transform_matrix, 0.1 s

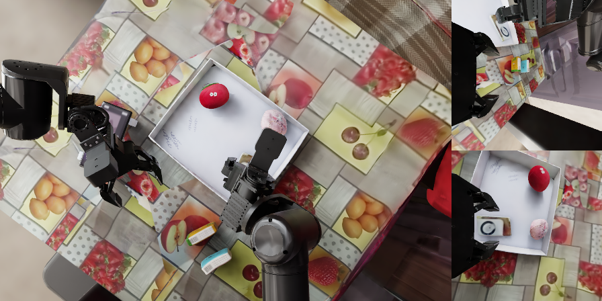R 386 -25 60, 23 8 -97, 25 -97 -2, 72. L 201 119 127, -30 -77 -56, -93 36 0, 89. Camera 372 33 937, 2 1 -100, 65 -76 0
right matrix: 0.939 0.255 0.230 0.386 0.243 -0.967 0.080 -0.025 0.243 -0.019 -0.970 0.060; gripper: 0.072
left matrix: -0.203 -0.932 -0.302 0.201 -0.521 0.364 -0.772 0.119 0.829 0.000 -0.559 0.127; gripper: 0.089

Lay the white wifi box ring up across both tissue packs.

right matrix: 0.949 0.231 0.213 0.392 0.225 -0.973 0.055 -0.022 0.220 -0.005 -0.975 0.058; gripper: 0.071
left matrix: -0.202 -0.932 -0.300 0.201 -0.521 0.362 -0.773 0.119 0.829 0.000 -0.559 0.127; gripper: 0.090
